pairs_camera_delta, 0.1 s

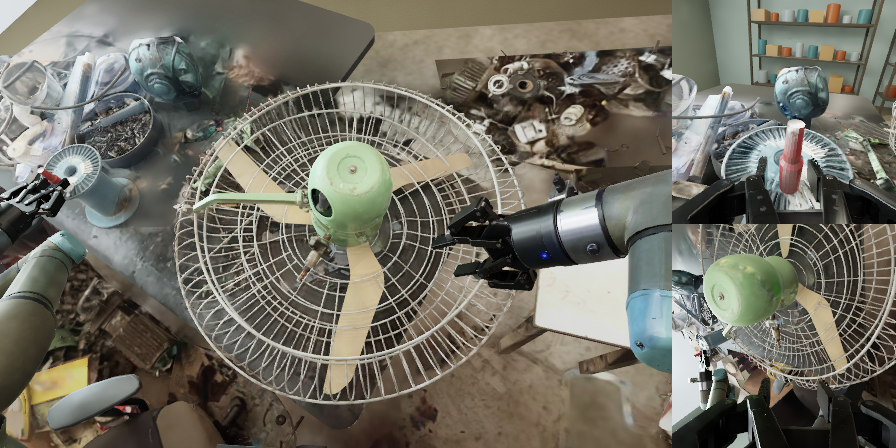R 165 46 641, -61 23 76, 60 76 25, 50. L -645 -97 1039, 33 -68 66, 94 22 -24, 42. Camera 1021, -13 -39 -91

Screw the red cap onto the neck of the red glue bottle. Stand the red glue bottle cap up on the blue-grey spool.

R: position x=+0 y=+0 z=+0 rotation rx=-0.1 ry=+0.0 rz=+0.0 grip=-1 | L: position x=-2 y=+5 z=-5 grip=-1
